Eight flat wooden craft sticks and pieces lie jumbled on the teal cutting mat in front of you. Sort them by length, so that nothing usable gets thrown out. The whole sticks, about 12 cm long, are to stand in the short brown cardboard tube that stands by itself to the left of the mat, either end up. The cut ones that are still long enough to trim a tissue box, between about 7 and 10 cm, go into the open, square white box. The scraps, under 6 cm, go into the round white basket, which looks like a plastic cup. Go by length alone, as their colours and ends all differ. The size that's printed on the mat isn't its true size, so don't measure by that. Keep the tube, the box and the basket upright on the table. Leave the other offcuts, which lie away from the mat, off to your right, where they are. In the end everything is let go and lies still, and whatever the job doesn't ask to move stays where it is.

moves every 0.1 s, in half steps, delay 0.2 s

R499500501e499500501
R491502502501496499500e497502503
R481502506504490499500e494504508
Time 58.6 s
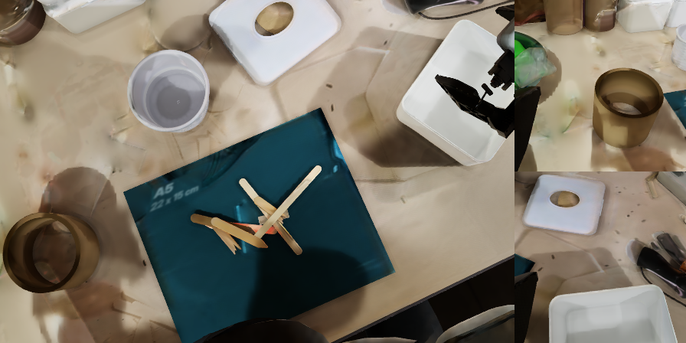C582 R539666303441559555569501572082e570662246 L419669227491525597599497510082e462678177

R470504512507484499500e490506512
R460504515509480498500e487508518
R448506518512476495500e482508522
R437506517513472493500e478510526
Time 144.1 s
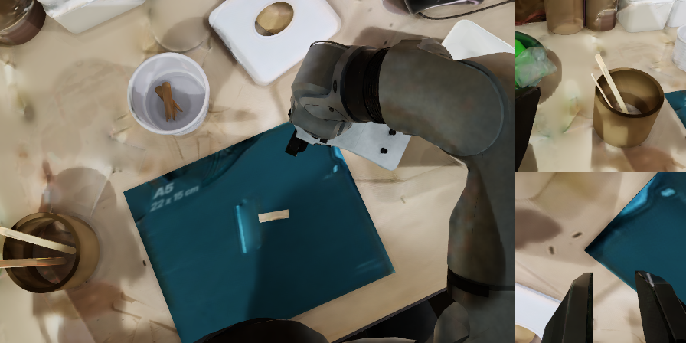C582 R501700286503600507466508406021e526618277 L419669227491525597599497510082e462678177

R453524410492436500500e436508480
R468520421493446501500e448506480
R481514438493460501500e462504483
R490508460496474501500e478502488
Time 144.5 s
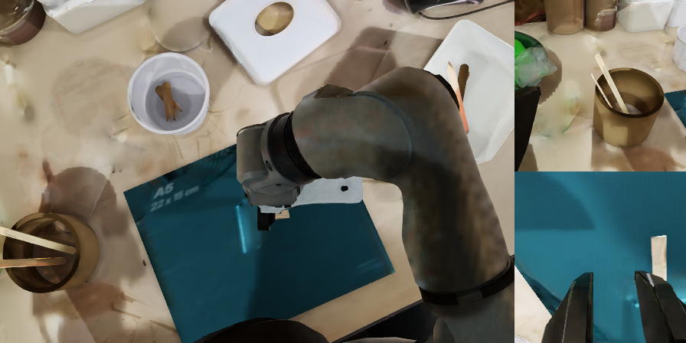C582 R491705269501600502506502400021e514619275 L419669227491525597599497510082e462678177

R496504484499488501500e490500495
hold
hold
R503498503
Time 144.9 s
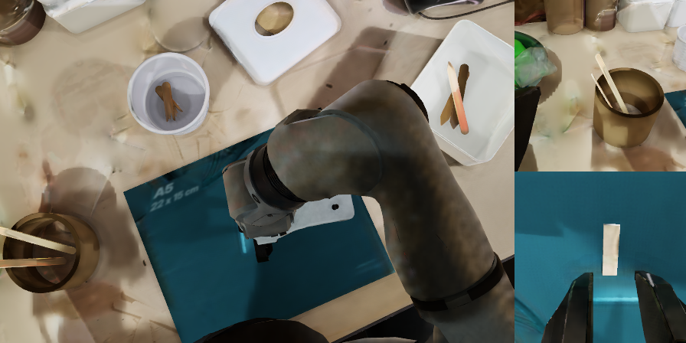C582 R489706264499600499515499401021e510620273 L419669227491525597599497510082e462678177

R504498504
R504500502
hold
hold
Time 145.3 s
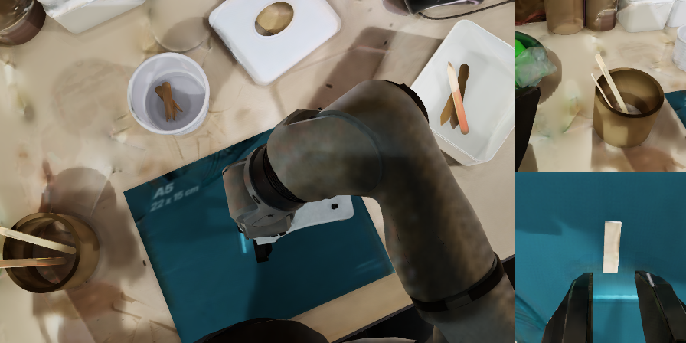C582 R490706264500600500516500401021e510620273 L419669227491525597599497510082e462678177

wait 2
R501510501501500499507
R504520502500502497507
R503530503
R501534504
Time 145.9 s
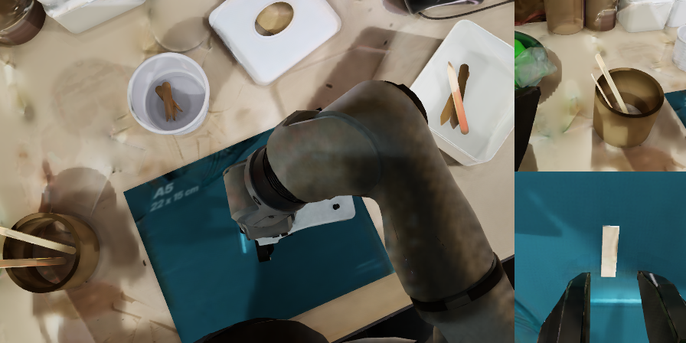C582 R490707264501600499517499401027e509621273 L419669227491525597599497510082e462678177

R498528504
R498522504
R500512503501500501472
R501506501501500501472
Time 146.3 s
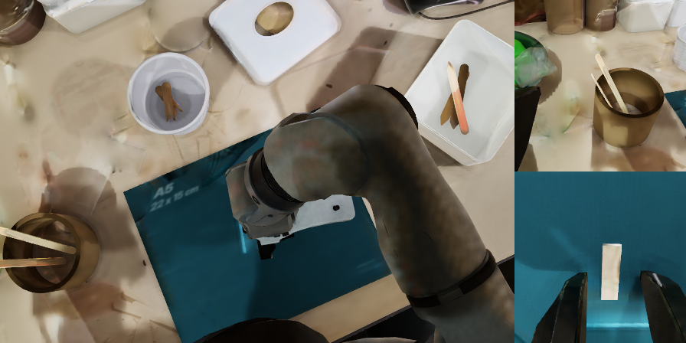C582 R490712264501600499516499401027e509625273 L419669227491525597599497510082e462678177

R502504496500500500486
R503504497499502499492
R503504497499502499492
R502504496497502500492
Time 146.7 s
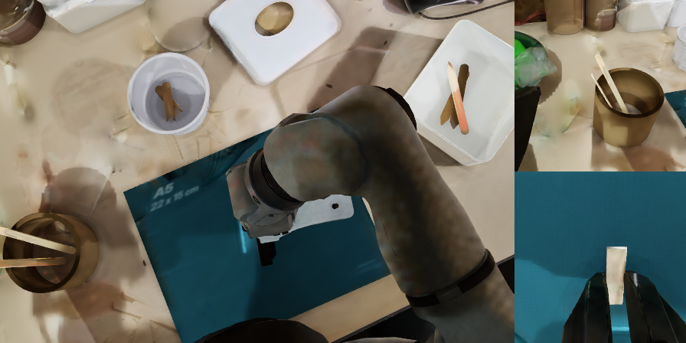C582 R490713265500600501516501401008e509624273 L419669227491525597599497510082e462678177

R502482496
R502460496
R503434494
R502426490
R503450489
R503480489
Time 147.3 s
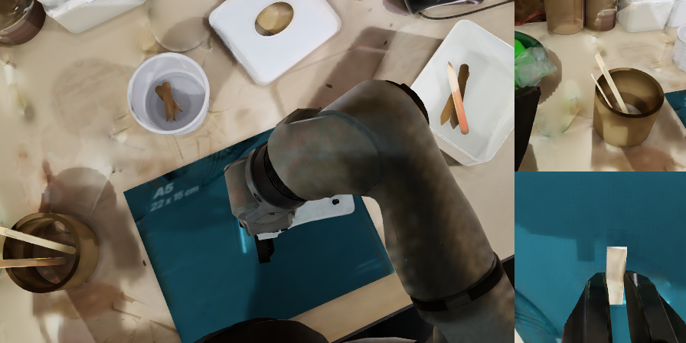C582 R490703266499600502516502401008e510619273 L419669227491525597599497510082e462678177

R503496492
R500498497
hold
hold
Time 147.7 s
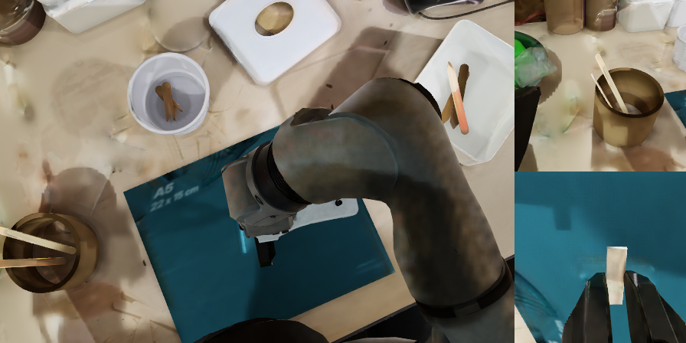C582 R490701265500600500516500401008e512615272 L419669227491525597599497510082e462678177

hold
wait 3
R481498509503510506492
R464494520505520512492
R449492531506530519492
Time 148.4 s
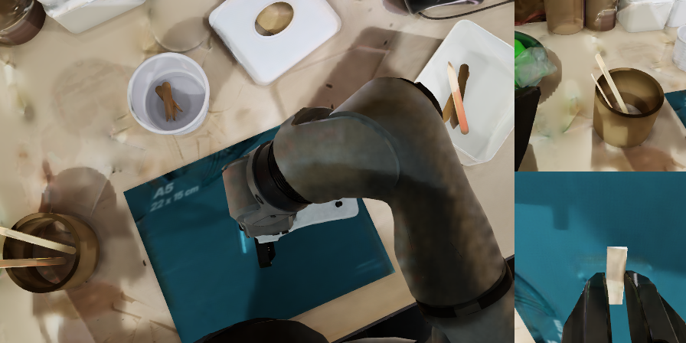C582 R489700265499600500512500401008e512615272 L419669227491525597599497510082e462678177

R441492536506536521492
R440490539505540523492
R439488543508540523492
R442484543508540523492
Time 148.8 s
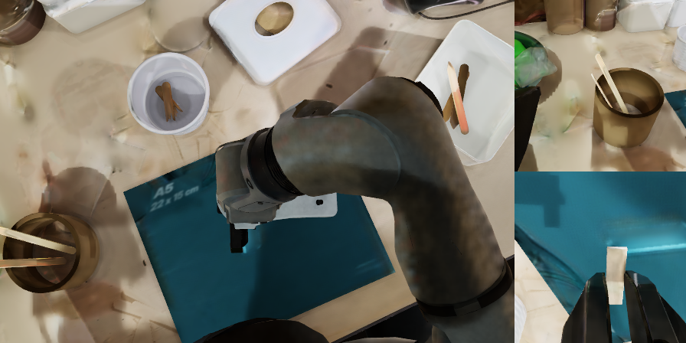C582 R481699271489599505494504400008e512616272 L419669227491525597599497510082e462678177

R444482549508540523492
R450480549505540523492
R453480552506542521492
R455476555506542521492
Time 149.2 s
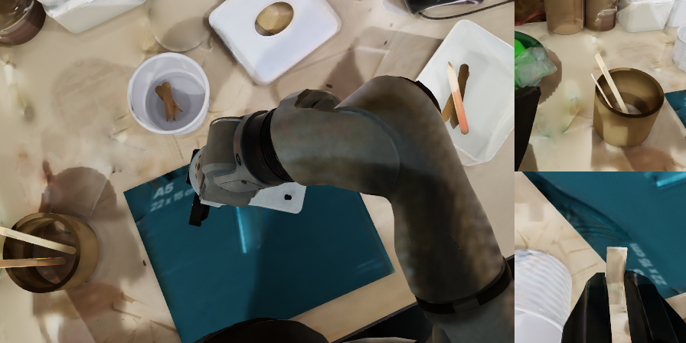C582 R471696279478597513467505406008e512617273 L419669227491525597599497510082e462678177

R458474555506542521492
R461474555503542521492
R467472558505542520492
R469474561505544520492
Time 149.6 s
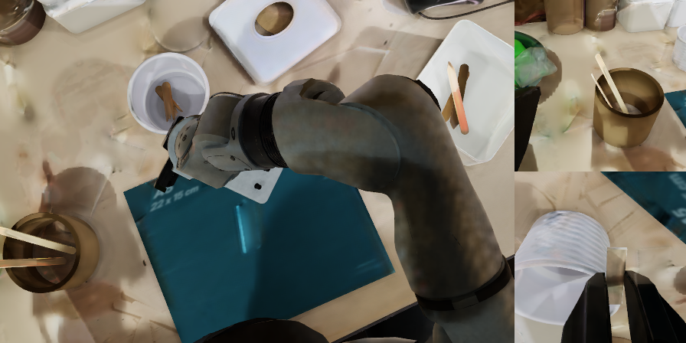C582 R466693287472594521447503415008e512618274 L419669227491525597599497510082e462678177

R474478560504544519492
R474514551504534516492
R473544541502522511492
R476556539504516510492
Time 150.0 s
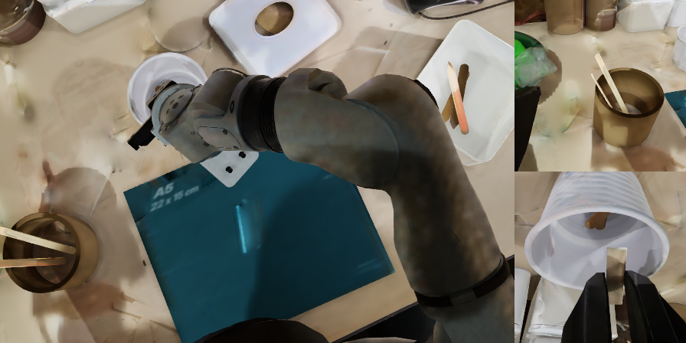C582 R462692297469590530427498431008e511623274 L419669227491525597599497510082e462678177

R480554537505510506492
R483556532507506505492
R489538526507502502492
R493518525507500502492
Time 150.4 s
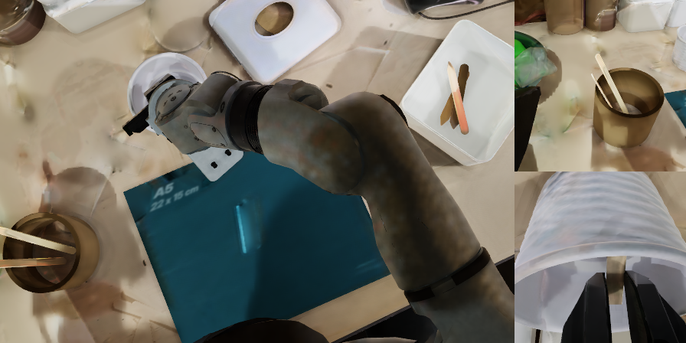C582 R458704299469590531423495437008e507632273 L419669227491525597599497510082e462678177

R497500517506500500514
R498496510506498500507
R504474504
R506454500
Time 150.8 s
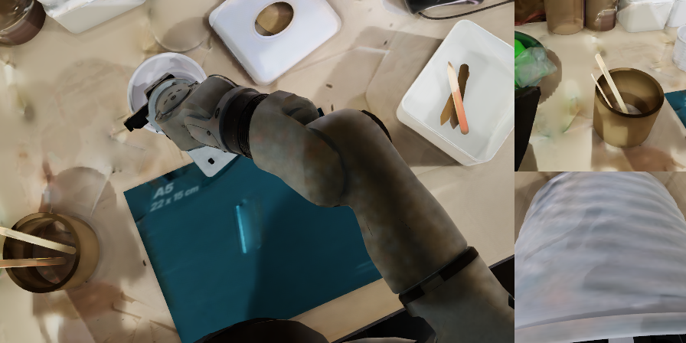C582 R457707301468589532422494437017e506636272 L419669227491525597599497510082e462678177

R507428490503498500506
R508414482500498500506
R511406476
R511410474
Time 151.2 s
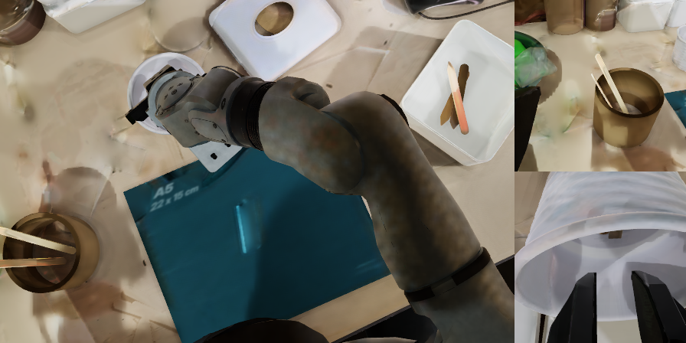C582 R459695302467588534423496437020e509628274 L419669227491525597599497510082e462678177

R505444479
R501478486
R497496494
R496494498
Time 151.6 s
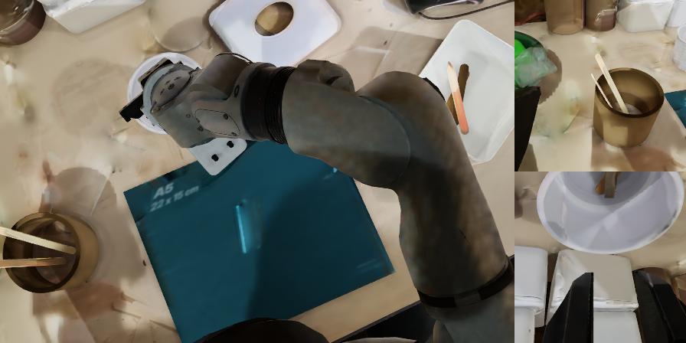C582 R461685299468589533423496436021e513618274 L419669227491525597599497510082e462678177

R496492501
R494492503
R497494503
R497496503
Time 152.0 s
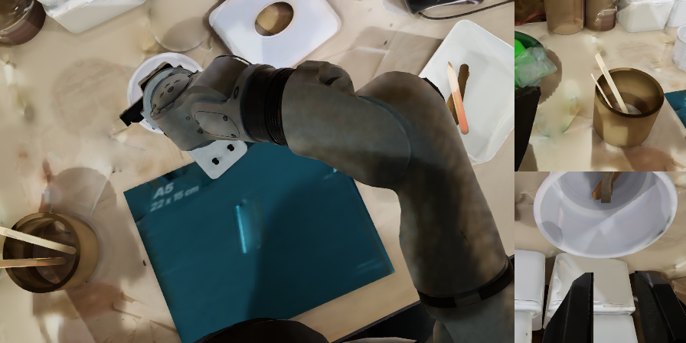C582 R461684298468589532423496436021e513618274 L419669227491525597599497510082e462678177

R499496501
hold
hold
hold
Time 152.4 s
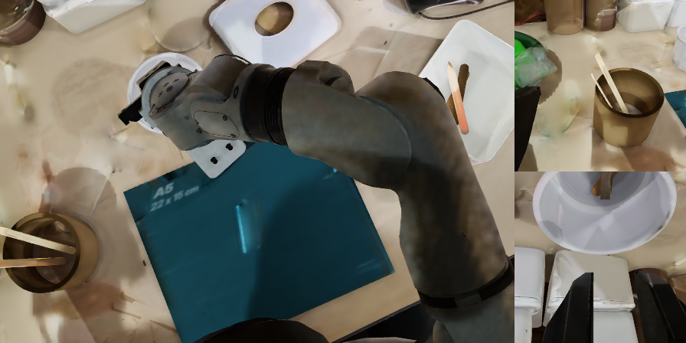C582 R461684299468589533423495436021e513618274 L419669227491525597599497510082e462678177

hold
hold
hold
hold
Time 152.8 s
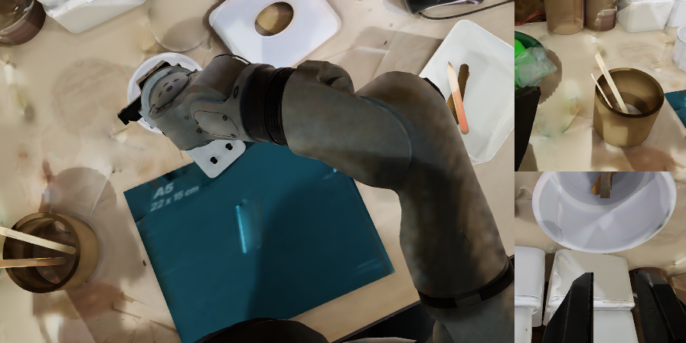C582 R461684299467589533423495436021e514618274 L419669227491525597599497510082e462678177

hold
hold
hold
hold
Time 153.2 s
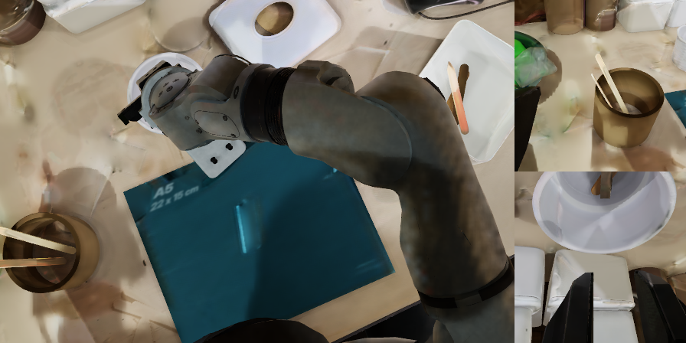C582 R461684299467589533423495436021e514618274 L419669227491525597599497510082e462678177

hold
hold
hold
hold
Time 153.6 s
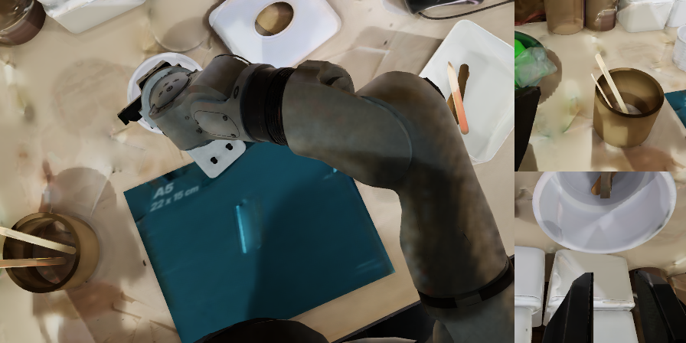C582 R461684299467589533423495436021e514618274 L419669227491525597599497510082e462678177

done
